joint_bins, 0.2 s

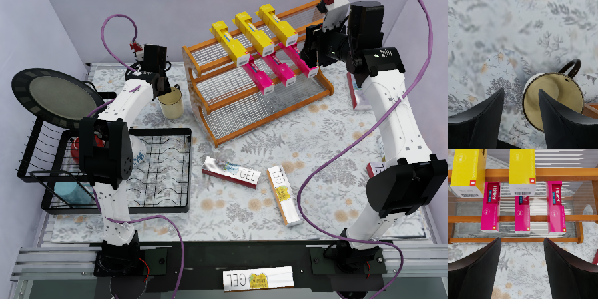R joints 7 97 108 -38 -19 -8, 468 -196 338, 80 41 -43, 46 -89 -1, 52. L joints -11 117 97 -26 -23 -21, 530 268 122, 69 28 -67, 36 -93 -1, 41. Camera -183 23 941, 50 1 -86, -1 -100 -2

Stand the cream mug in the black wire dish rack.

128 128 128 128 128 128 147 127 128 128 128 127 128 113
